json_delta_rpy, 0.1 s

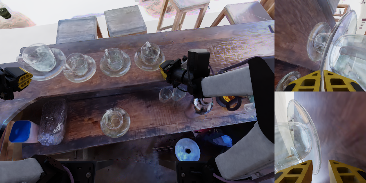R 399 -115 169, 62 52 -59, -45 -37 -81, 19. L 305 365 274, 66 -46 -60, 51 -32 80, 2. Camera 57 -1 708, 40 -1 -92, 0 -100 1

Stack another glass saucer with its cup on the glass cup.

{"right": {"position": {"x": 0.3, "y": 0.4, "z": -0.1}, "grip": 0.22}, "left": {"position": {"x": -5.6, "y": -9.0, "z": 0.4}, "rotation": {"roll": 0.0, "pitch": -0.2, "yaw": -1.4}, "grip": 0.00}}
